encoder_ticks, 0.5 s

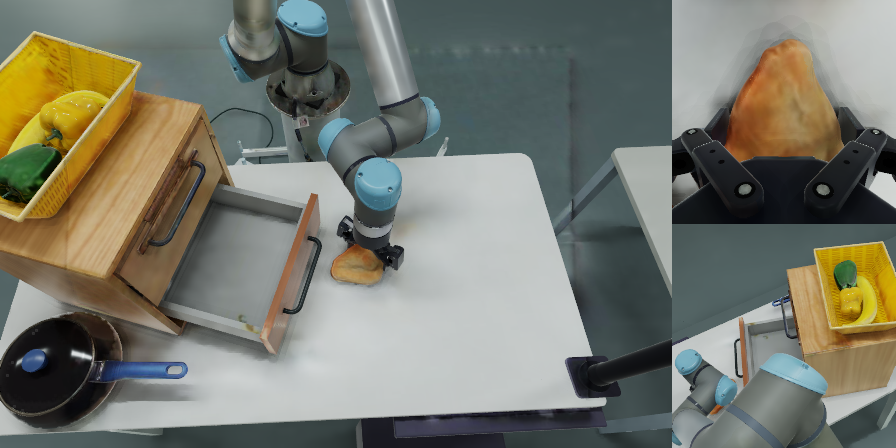R joints 146 -113 -113 -43 90 244, 412 377 3, 1 0 -100, 13 99 0, 88. Camera 787 497 887, -42 -22 -88, -45 89 -1
3713,757,765,1557,3071,4820,88

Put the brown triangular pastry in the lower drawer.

3710,754,770,1556,3072,4816,88
